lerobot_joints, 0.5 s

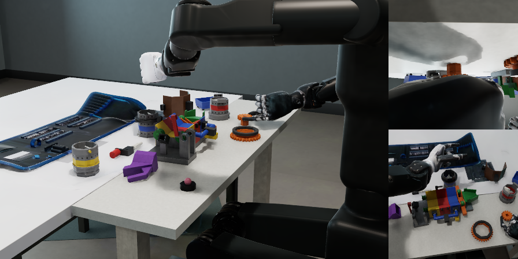R joints -19 -46 47 5 -123 12 -28, 427 -197 29, 86 13 -50, -15 99 1, 45, tips -33 82 169, -36 146 179, -33 94 115, -52 95 113, -70 99 108. L joints -83 30 -104 21 -103 -14 28, 608 -9 219, 25 -97 0, 94 25 -22, 80, tips 2 75 166, 4 169 177, 14 99 111, 32 102 111, 50 107 111. Camera -226 1169 466, 50 -81 -30, -85 -53 0
{"right_j1.pos": -18.7, "right_j2.pos": -46.0, "right_j3.pos": 46.8, "right_j4.pos": 5.3, "right_j5.pos": -122.6, "right_j6.pos": 12.3, "right_j7.pos": -28.1, "right_grip.pos": 52, "right_thumb_x.pos": -33.3, "right_thumb_y.pos": 81.7, "right_thumb_z.pos": 168.8, "right_index_x.pos": -36.3, "right_index_y.pos": 145.9, "right_index_z.pos": 179.3, "right_middle_x.pos": -33.2, "right_middle_y.pos": 93.7, "right_middle_z.pos": 115.2, "right_ring_x.pos": -51.9, "right_ring_y.pos": 94.7, "right_ring_z.pos": 112.6, "right_little_x.pos": -70.2, "right_little_y.pos": 98.7, "right_little_z.pos": 108.5, "left_j1.pos": -83.0, "left_j2.pos": 29.6, "left_j3.pos": -104.4, "left_j4.pos": 20.8, "left_j5.pos": -102.6, "left_j6.pos": -13.7, "left_j7.pos": 27.8, "left_grip.pos": 93, "left_thumb_x.pos": 2.4, "left_thumb_y.pos": 75.0, "left_thumb_z.pos": 166.5, "left_index_x.pos": 4.0, "left_index_y.pos": 169.3, "left_index_z.pos": 177.4, "left_middle_x.pos": 13.5, "left_middle_y.pos": 99.0, "left_middle_z.pos": 111.3, "left_ring_x.pos": 32.1, "left_ring_y.pos": 102.1, "left_ring_z.pos": 110.7, "left_little_x.pos": 49.7, "left_little_y.pos": 107.2, "left_little_z.pos": 110.6}

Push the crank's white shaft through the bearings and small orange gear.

{"right_j1.pos": -18.2, "right_j2.pos": -46.2, "right_j3.pos": 46.7, "right_j4.pos": 5.0, "right_j5.pos": -122.6, "right_j6.pos": 12.2, "right_j7.pos": -28.1, "right_grip.pos": 80, "right_thumb_x.pos": -33.5, "right_thumb_y.pos": 77.4, "right_thumb_z.pos": 169.3, "right_index_x.pos": -36.1, "right_index_y.pos": 155.6, "right_index_z.pos": 178.8, "right_middle_x.pos": -33.2, "right_middle_y.pos": 93.7, "right_middle_z.pos": 115.2, "right_ring_x.pos": -51.9, "right_ring_y.pos": 94.7, "right_ring_z.pos": 112.6, "right_little_x.pos": -70.2, "right_little_y.pos": 98.7, "right_little_z.pos": 108.5, "left_j1.pos": -83.0, "left_j2.pos": 29.6, "left_j3.pos": -104.4, "left_j4.pos": 20.8, "left_j5.pos": -102.6, "left_j6.pos": -13.7, "left_j7.pos": 27.8, "left_grip.pos": 98, "left_thumb_x.pos": 2.5, "left_thumb_y.pos": 75.2, "left_thumb_z.pos": 166.5, "left_index_x.pos": 4.0, "left_index_y.pos": 168.7, "left_index_z.pos": 177.5, "left_middle_x.pos": 13.5, "left_middle_y.pos": 99.0, "left_middle_z.pos": 111.3, "left_ring_x.pos": 32.1, "left_ring_y.pos": 102.1, "left_ring_z.pos": 110.7, "left_little_x.pos": 49.7, "left_little_y.pos": 107.2, "left_little_z.pos": 110.6}
